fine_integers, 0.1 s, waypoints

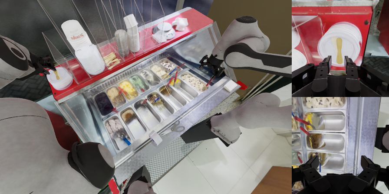R 331 -385 309, -1 0 -100, -100 -2 1, 85. L 769 410 441, 35 -12 -93, 4 99 -11, 28. Camera 172 211 888, 37 -25 -90, -57 -82 0
33101,-38508,30856,22344,-21999,-123,8495,76923,40971,44143,242,27763,-1692,2784

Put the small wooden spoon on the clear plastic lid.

33102,-38509,30857,22344,-22000,-123,8493,73478,41145,45842,189,27775,-1628,3471
